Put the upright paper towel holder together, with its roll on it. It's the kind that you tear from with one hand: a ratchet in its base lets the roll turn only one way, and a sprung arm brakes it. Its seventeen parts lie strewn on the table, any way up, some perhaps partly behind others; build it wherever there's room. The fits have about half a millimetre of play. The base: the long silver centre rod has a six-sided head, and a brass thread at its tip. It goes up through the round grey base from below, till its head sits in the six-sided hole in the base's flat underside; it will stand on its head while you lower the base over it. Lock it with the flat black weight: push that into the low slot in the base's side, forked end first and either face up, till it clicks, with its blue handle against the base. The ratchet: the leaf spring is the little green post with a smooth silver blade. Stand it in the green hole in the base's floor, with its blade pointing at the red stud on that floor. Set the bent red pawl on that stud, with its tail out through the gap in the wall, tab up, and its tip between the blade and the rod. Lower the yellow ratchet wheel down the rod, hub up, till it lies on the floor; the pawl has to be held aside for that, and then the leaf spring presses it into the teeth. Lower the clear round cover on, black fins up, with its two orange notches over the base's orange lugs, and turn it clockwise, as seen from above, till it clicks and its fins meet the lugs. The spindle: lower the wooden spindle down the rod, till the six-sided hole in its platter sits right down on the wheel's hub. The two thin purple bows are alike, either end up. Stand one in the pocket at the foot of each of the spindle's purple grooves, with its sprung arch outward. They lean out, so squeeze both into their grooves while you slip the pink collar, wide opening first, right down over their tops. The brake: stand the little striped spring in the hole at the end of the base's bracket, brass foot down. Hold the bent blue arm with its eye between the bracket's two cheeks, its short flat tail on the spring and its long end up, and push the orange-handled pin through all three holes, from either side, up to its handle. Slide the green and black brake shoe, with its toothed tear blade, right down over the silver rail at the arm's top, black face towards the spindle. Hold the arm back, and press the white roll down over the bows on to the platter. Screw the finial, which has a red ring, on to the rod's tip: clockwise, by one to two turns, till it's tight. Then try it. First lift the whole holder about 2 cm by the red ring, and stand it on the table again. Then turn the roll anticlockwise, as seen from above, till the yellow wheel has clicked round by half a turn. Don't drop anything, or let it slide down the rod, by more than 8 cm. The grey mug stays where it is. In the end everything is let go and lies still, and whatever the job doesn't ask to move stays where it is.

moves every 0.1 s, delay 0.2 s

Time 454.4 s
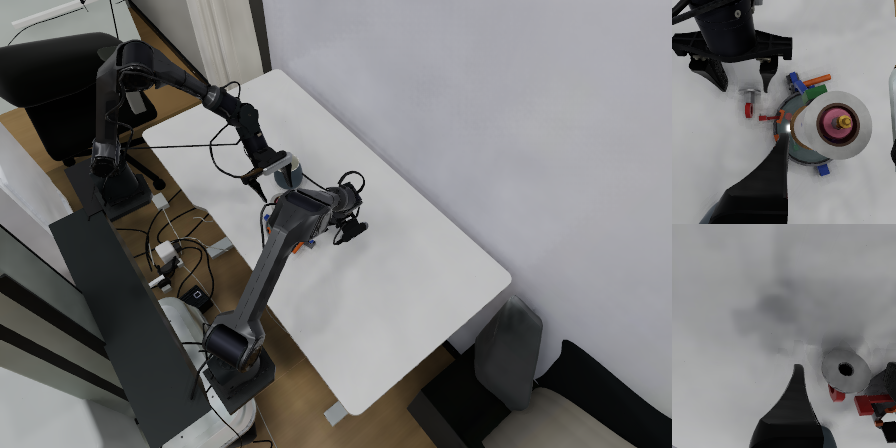C557 R488766427479593530421501439062 L454730426533585459423498436076

R495510501
R496507500
R496506500
R496505499
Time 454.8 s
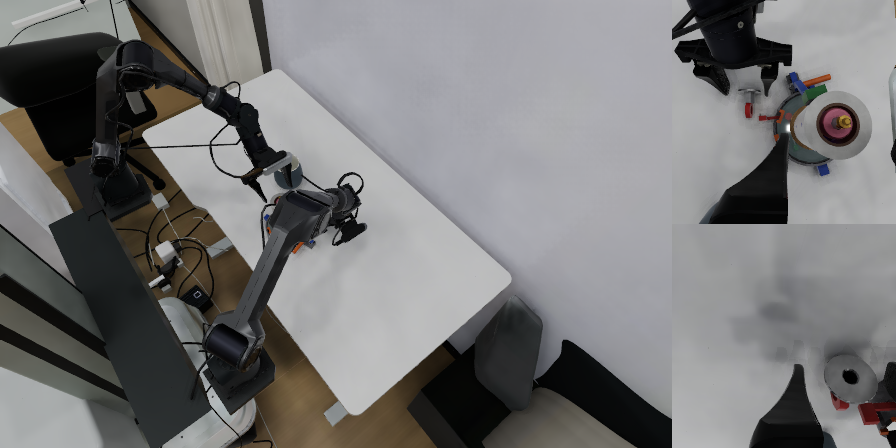C557 R488768428479593530421501439062 L454730426533585459423498436076

R496505499
R497504499
R498503499
R499502499
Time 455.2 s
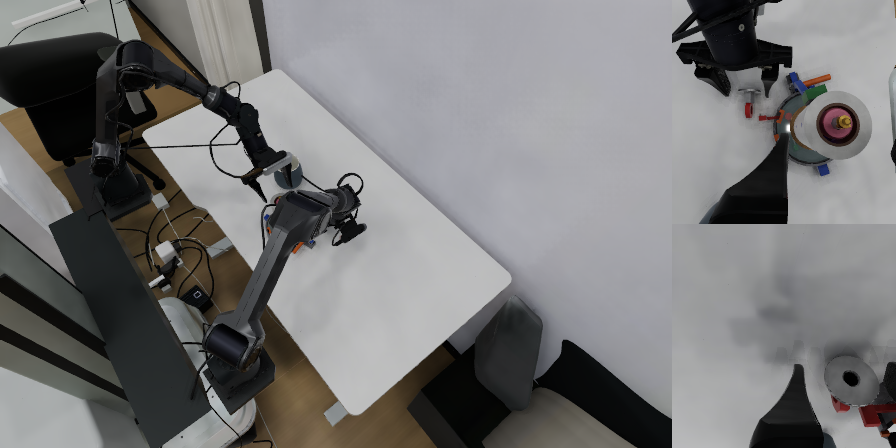C557 R487769428478593530421501439062 L454730426533585459423498436076

hold
hold
R500500500500500500460
R500500500500500500460
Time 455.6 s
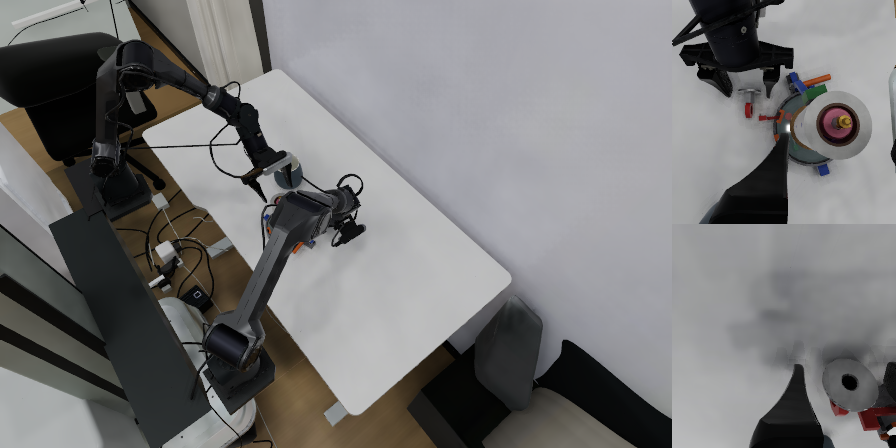C557 R487769428478593530421501439062 L454730426533585459423498436076

R500500500500500500460
R500500500500500500463
R500500500500500500463
R500500500500500500463
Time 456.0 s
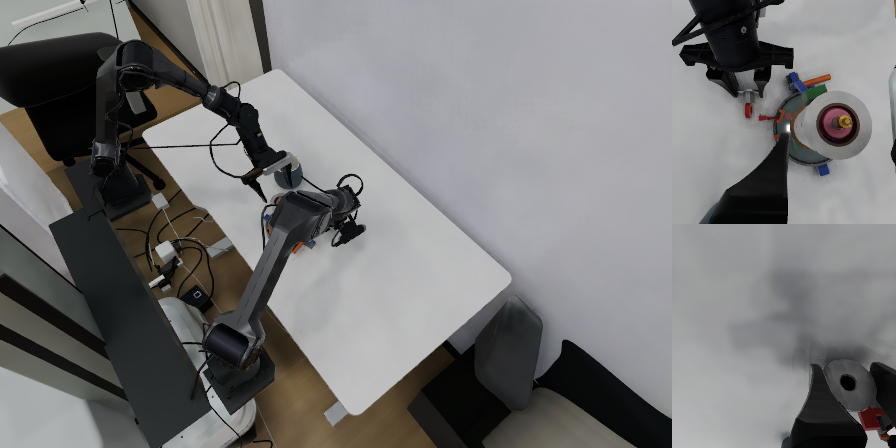C557 R487769428478593530421501439037 L454730426533585459423498436076

hold
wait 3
R500493499 L501495498494492504460
R501486498500500501490 L502491495489483507460
R500472498503499504490 L504482492480471513466
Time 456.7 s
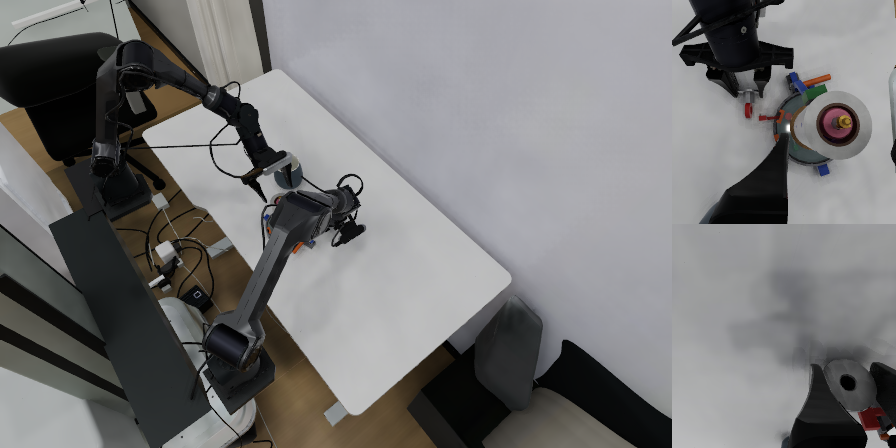C557 R487769428478593530421501439037 L454729426532585459424498435064

R500459499507498507490 L507475490475462517485
R499447501514496511490 L511475492470457520495
R501441502520495514490 L516476494469456522500
R508441504527496514490 L522483500468456523500
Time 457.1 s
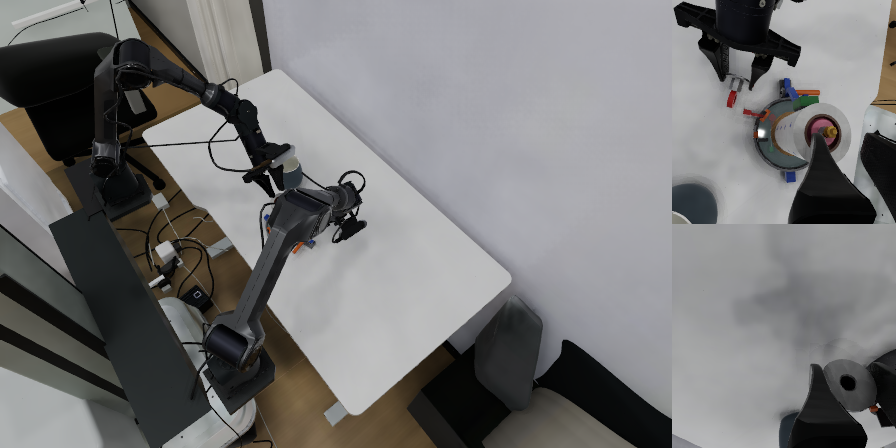C557 R487759429472589536422501437037 L455724423535580452455469416030

R513444506533497514490 L526490504468457524500
R517454506532500511490 L527499508467458526500
R518462505530501508490 L528503510466459528500
R511475503520501505490 L528504512465460528500
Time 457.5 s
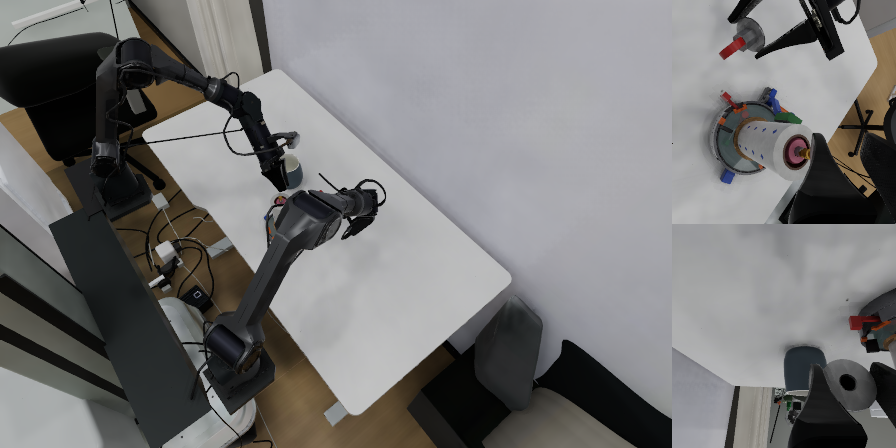C557 R491743432460569560423510437037 L462719424541572444508436423030

R504484502511500503490 L528504513465461528500
R498493500504499502490 L527504514464462528500
R496496498 L526503515463463529500
R496497497 L526503516462465529500
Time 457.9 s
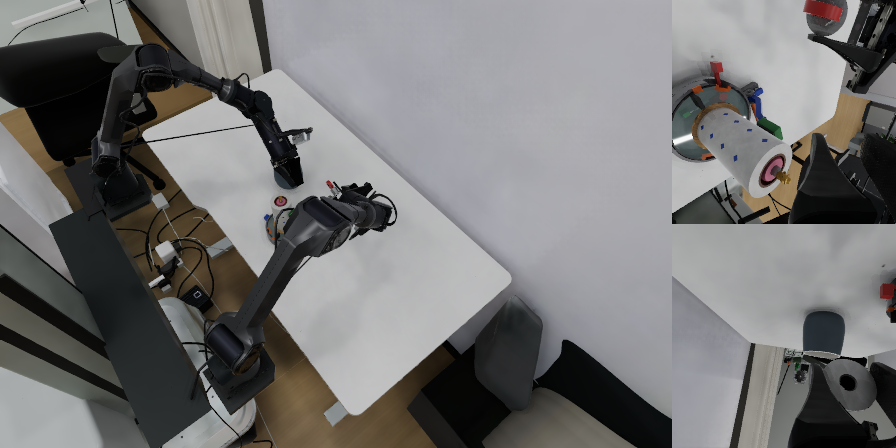C557 R494737433459557571421518441037 L471720428547564439557425466030

R496497497 L525503517461466529500
R498497498 L524504518461468529500
R500497499 L523504518460469529500
R501498500 L519503516465474525500
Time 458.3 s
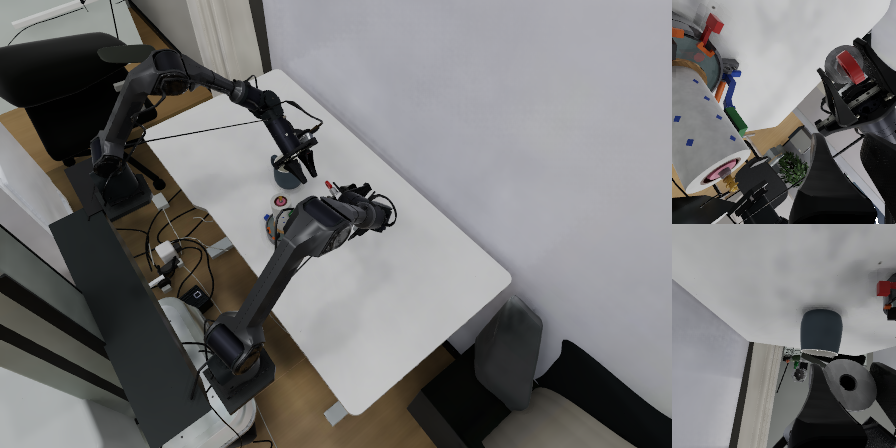C557 R493737433457556571422517440037 L479721434554553435581446523030

R501498500 L515502513470479521500
L510501508481488512500
L506501503490494506500
L503501501496498502500
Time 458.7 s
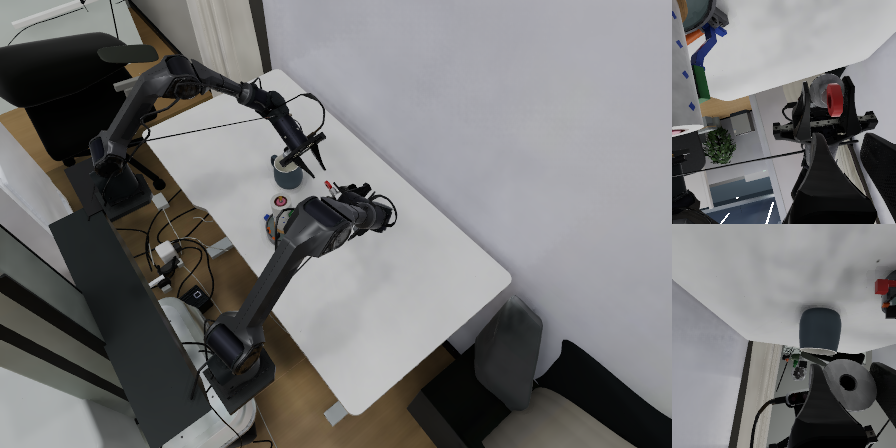C557 R493737432457556571422516440037 L485722440560545434579480558030

L502501499
L502502499
L502502499
L501501499
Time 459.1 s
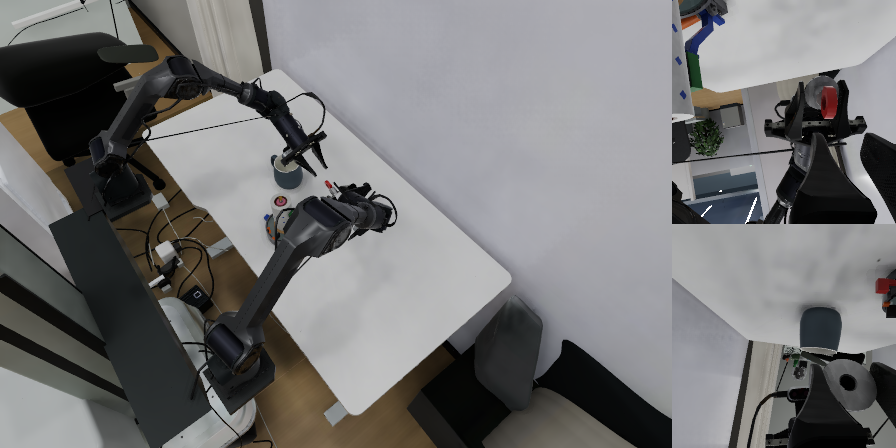C557 R493737433457556571422517440037 L485722440560545434578482559030

hold
hold
hold
L502506497
